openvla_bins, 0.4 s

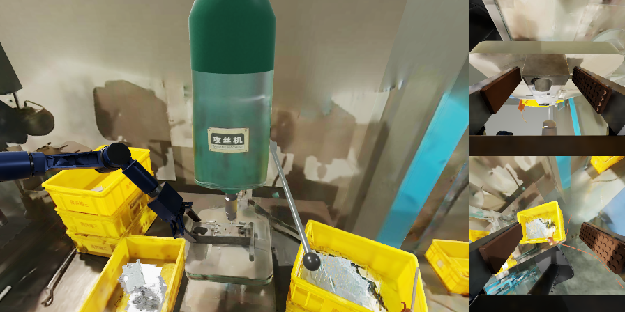R 499 142 352, -3 46 89, 77 57 -27, 75. L -122 237 707, 55 73 39, 4 -49 87, 71. Base. Camera 866, 0 -87 -50

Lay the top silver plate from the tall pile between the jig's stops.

128 128 128 128 128 128 254 112 109 117 128 128 129 239 128 128 128
